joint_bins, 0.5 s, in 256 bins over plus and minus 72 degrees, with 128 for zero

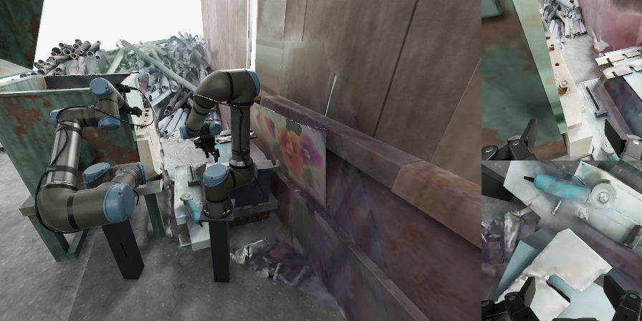R joints -56 -91 -132 -47 84 -103, 413 -190 59, 5 -6 -100, 68 73 -1, 88. L joints -69 -18 -134 -66 83 13, 259 198 406, 80 15 -59, 11 -99 -10, 87. Camera -829 -426 742, 88 3 -48, 4 -100 0

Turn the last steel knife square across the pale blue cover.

142 128 118 137 128 142 167 128 128 128 128 128 128 254
